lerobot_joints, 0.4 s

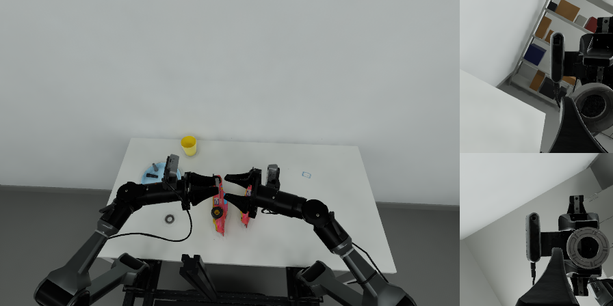R joints 38 58 -59 68 38 48, 164 -21 432, 29 95 -13, -46 2 -89, 55. L joints -22 60 -55 -94 58 65, 169 25 430, 18 -98 1, -88 -15 45, 37. Camera -134 -39 1023, 57 3 -82, 5 -100 -1
{"right_j1.pos": 37.8, "right_j2.pos": 57.7, "right_j3.pos": -59.1, "right_j4.pos": 67.7, "right_j5.pos": 37.6, "right_j6.pos": 47.7, "right_grip.pos": 55, "left_j1.pos": -21.7, "left_j2.pos": 59.7, "left_j3.pos": -54.6, "left_j4.pos": -93.8, "left_j5.pos": 57.9, "left_j6.pos": 64.5, "left_grip.pos": 37}

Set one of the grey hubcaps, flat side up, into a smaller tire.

{"right_j1.pos": 40.2, "right_j2.pos": 59.0, "right_j3.pos": -59.6, "right_j4.pos": 67.4, "right_j5.pos": 35.0, "right_j6.pos": 47.9, "right_grip.pos": 55, "left_j1.pos": -21.7, "left_j2.pos": 59.7, "left_j3.pos": -54.6, "left_j4.pos": -93.8, "left_j5.pos": 57.9, "left_j6.pos": 64.5, "left_grip.pos": 26}
